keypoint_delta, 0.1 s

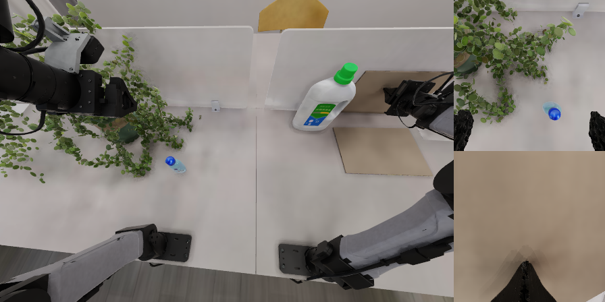R 516 413 414, 7 41 91, -10 91 -41, 1. L -255 245 233, 6 88 48, 99 -1 -10, 94. Camera 549, -5 90 44, 100 5 0

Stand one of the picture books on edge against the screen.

R501490498501479506503489505 L500500500
